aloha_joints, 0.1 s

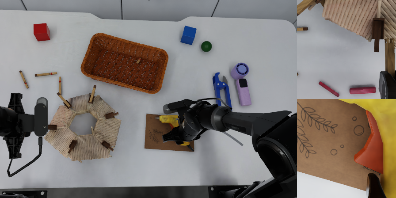R joints 31 102 -37 -5 31 20, 204 -174 41, -1 0 -100, 26 -97 0, 29. L joints -5 65 -36 -7 50 89, 203 276 175, 22 -7 -97, -98 -6 -21, 6. Camera 3 7 862, 38 -8 -92, -2 -100 7
[-0.085, 1.143, -0.620, -0.128, 0.873, 1.549, 0.06, 0.540, 1.776, -0.648, -0.085, 0.538, 0.353, 0.29]

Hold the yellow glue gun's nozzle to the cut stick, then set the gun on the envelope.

[-0.082, 1.166, -0.631, -0.137, 0.877, 1.555, 0.00, 0.540, 1.776, -0.648, -0.085, 0.538, 0.353, 0.00]
